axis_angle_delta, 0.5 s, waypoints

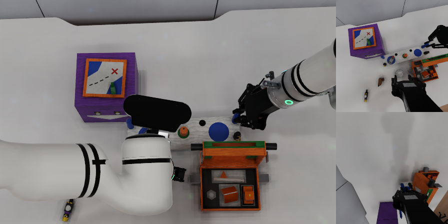R 423 -84 77, 1 42 -91, -100 3 1, 13. L 322 78 87, 16 -5 -99, -28 -96 0, 51. Camera 162 78 931, 31 -2 -95, -8 -100 0

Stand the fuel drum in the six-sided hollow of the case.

right position: 0.0 0.0 0.0; gripper: 0.0
left position: 4.4 -3.1 7.0; rotation: -0.02 -0.01 1.00 9.0; gripper: 2.7
